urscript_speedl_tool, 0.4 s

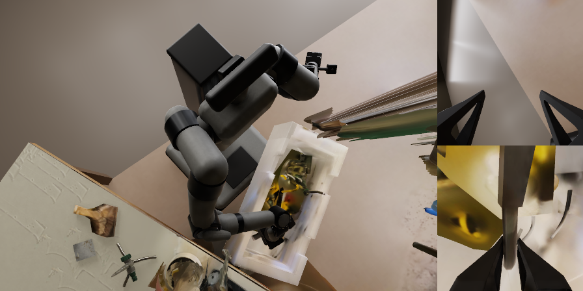R 179 1317 -121, -24 97 -6, 47 6 -88, 21. L 470 1425 661, 41 77 49, -1 54 -84, 89. Base. Camera 1134, 0 98 18, 100 0 0

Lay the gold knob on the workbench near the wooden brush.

speedl(in_tool([0.003, -0.032, -0.002, 0.04, -0.01, 0.15]), a=5) # right
rq_move(214) # right
speedl(in_tool([0.000, 0.000, 0.000, 0.00, 0.00, 0.00]), a=5) # left
rq_move(3) # left
set_base([0.000, 0.000, 0.000])
